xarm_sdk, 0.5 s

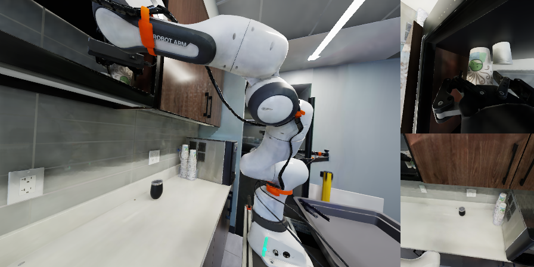R 624 255 724, 69 -58 -42, 64 77 -2, 88. Camera 106 576 505, 38 -92 -1, -92 -38 8
arm.set_servo_cartesian([623.8, 255.4, 723.7, -177.5, 65.1, 142.6])
arm.set_gripper_position(850)

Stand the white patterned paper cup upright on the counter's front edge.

arm.set_servo_cartesian([633.4, 259.4, 719.3, -179.2, 65.1, 142.2])
